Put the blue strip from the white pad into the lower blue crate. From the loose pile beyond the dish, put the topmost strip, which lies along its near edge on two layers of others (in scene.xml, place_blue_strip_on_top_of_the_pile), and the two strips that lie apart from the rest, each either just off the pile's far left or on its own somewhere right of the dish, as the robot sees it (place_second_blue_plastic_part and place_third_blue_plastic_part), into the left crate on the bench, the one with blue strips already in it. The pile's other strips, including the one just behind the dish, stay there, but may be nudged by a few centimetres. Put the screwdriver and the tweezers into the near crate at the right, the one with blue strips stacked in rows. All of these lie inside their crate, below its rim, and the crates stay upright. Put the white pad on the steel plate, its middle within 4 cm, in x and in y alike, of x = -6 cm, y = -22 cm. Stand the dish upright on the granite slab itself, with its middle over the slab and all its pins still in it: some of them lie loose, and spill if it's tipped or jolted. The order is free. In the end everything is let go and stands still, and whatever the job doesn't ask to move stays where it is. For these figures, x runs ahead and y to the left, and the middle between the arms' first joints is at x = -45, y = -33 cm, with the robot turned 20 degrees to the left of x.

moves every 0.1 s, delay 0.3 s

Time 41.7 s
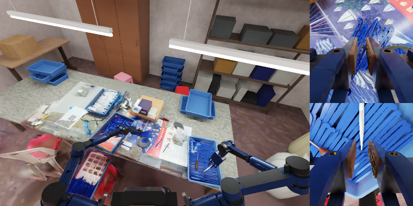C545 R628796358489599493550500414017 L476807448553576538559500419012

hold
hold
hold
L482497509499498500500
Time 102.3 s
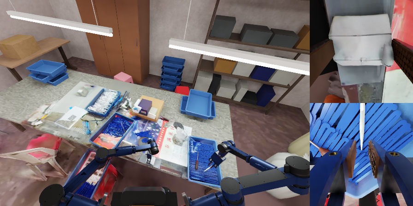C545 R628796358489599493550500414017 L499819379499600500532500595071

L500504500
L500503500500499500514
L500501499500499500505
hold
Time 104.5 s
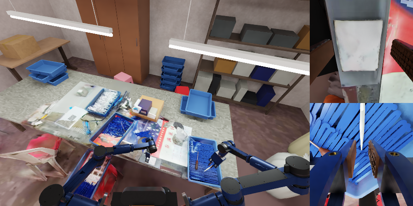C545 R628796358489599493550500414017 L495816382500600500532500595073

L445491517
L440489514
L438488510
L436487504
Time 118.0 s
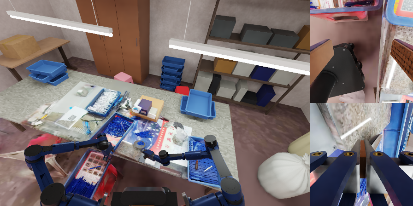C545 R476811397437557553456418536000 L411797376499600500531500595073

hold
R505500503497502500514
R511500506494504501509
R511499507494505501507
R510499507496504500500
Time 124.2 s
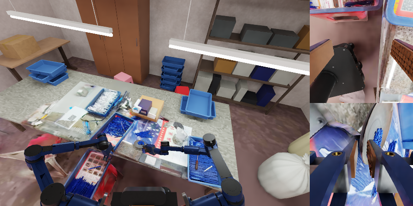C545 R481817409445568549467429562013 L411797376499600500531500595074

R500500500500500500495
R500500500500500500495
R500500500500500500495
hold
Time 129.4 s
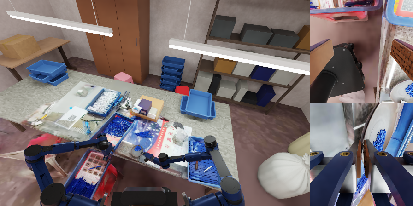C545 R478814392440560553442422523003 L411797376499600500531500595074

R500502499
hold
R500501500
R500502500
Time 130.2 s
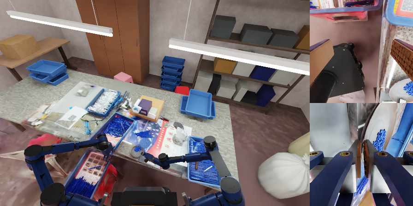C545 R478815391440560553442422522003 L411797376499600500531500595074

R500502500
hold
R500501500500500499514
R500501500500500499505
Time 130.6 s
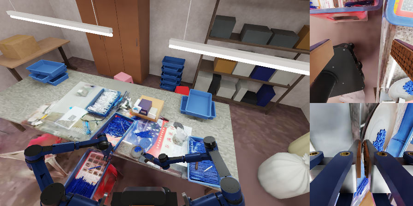C545 R478816391440560553442422522003 L411797376499600500531500595074

hold
hold
hold
hold
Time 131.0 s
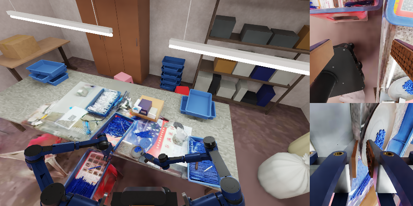C545 R478816391440560553442422522009 L411797376499600500531500595074

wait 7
R500500500500500500506
R500500500500500500506
R500500500500500500505
hold
hold
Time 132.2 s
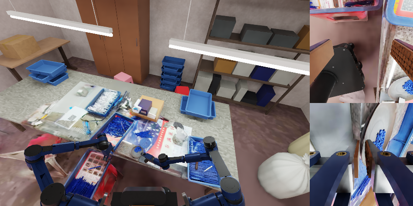C545 R478816391440560553441422522009 L411797376499600500531500595074

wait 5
R503497497
R505495495
R507493493
R508492493
R508491493500500500509
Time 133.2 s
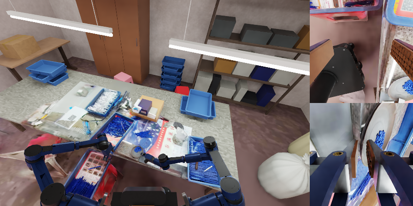C545 R478816390440560553441422522011 L411797376499600500531500595074

R508491494500500500509
R506493496500500501506
R505492496500500500510
R506489496500500500509
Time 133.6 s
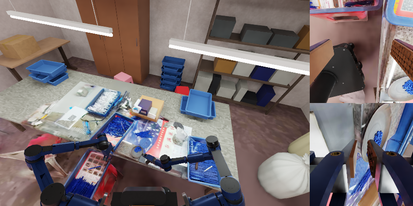C545 R482812387440560553441422522016 L411797376499600500531500595074

R504490497500500500506
R504491498500500500510
R504488497500500500509
R504490497500500500506
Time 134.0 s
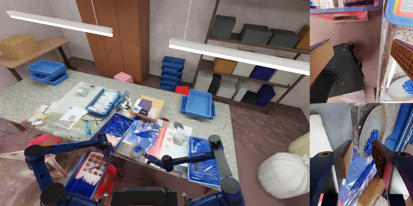C545 R484808385440560553442422522027 L411797376499600500531500595074

R503490497500500500510
R504488497500500500509
R504490498500500500506
R502496499
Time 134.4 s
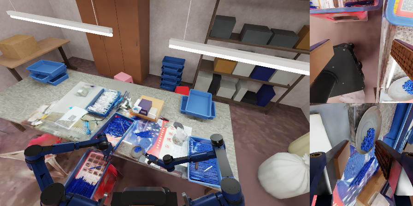C545 R485804383440560553442422522036 L411797376499600500531500595074

hold
hold
hold
hold
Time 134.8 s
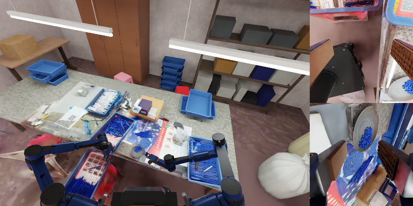C545 R487801383440560553442422523043 L411797376499600500531500595074

hold
hold
hold
hold
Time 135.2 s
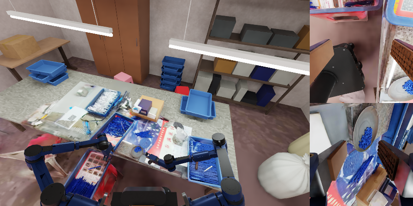C545 R487801383440560553442422523043 L411797376499600500531500595074

hold
hold
hold
hold
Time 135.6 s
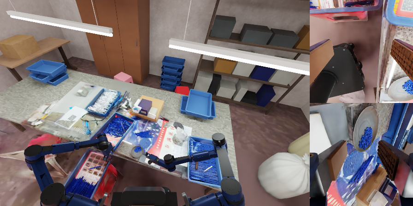C545 R487801383440560553442422523043 L411797376499600500531500595074

hold
hold
hold
hold
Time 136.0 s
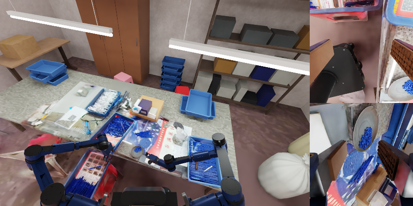C545 R487801383440560553442422523043 L411797376499600500531500595074

done
